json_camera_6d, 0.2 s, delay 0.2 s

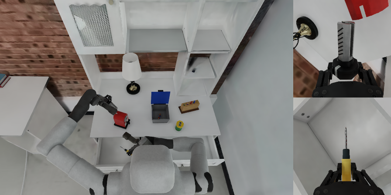R -132 409 1217, -49 44 76, 54 -53 66, 20. L -285 28 1193, 13 10 99, -66 75 1, 50. Camera 1195, 1 -57 -82
{"right": {"position": [-0.132, 0.409, 1.217], "rotation": [-0.684, -0.729, -0.019, 0.543, -0.526, 0.655], "gripper": 0.020}, "left": {"position": [-0.285, 0.028, 1.193], "rotation": [0.744, 0.650, -0.158, -0.657, 0.754, 0.011], "gripper": 0.050}}

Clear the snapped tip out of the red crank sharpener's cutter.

{"right": {"position": [-0.156, 0.429, 1.222], "rotation": [-0.678, -0.734, 0.026, 0.570, -0.503, 0.650], "gripper": 0.000}, "left": {"position": [-0.318, 0.049, 1.209], "rotation": [0.831, 0.522, -0.191, -0.554, 0.806, -0.207], "gripper": 0.009}}
